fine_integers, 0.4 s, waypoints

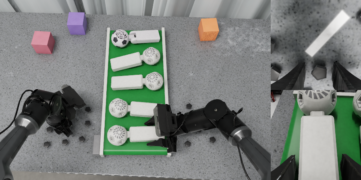R 222 -34 54, -8 75 -66, 99 10 0, 59. L 257 257 12, -1 -1 -100, -73 -68 1, 38. Camera -1 0 850, 42 2 -91, 3 -100 -1
22190,-3359,5413,-16175,-17872,-7284,5920,25733,25661,1232,28718,-12524,-98,3848

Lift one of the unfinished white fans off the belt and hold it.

22190,-3359,5413,-16133,-17897,-7320,1854,25675,25715,1032,28706,-12556,-215,3680
